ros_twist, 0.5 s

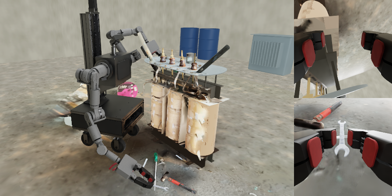R 520 -467 31, 86 6 -50, 7 -100 0, 41. L 298 464 706, 55 0 -84, 51 79 33, 106. Camera 945 -1737 1199, -32 88 -34, 94 34 0

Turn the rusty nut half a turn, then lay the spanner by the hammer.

right_twist: {linear: {x: -0.001, y: -0.001, z: 0.001}, angular: {x: 0.00, y: 0.00, z: 0.00}}
right_gripper: {position: 0.036}
left_twist: {linear: {x: 0.000, y: 0.000, z: 0.000}, angular: {x: 0.00, y: 0.00, z: 0.00}}
left_gripper: {position: 0.106}
